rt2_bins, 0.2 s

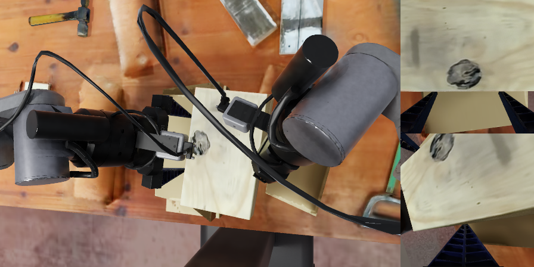R 281 -147 198, -24 43 -87, 81 -41 -43, 0. L 305 9 196, -6 -46 -89, -99 12 0, 103. Camera 322 -210 804, 0 30 -95, 1 -95 -30

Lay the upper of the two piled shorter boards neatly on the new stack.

0 128 136 128 129 128 131 255 127 136 128 128 128 129 0
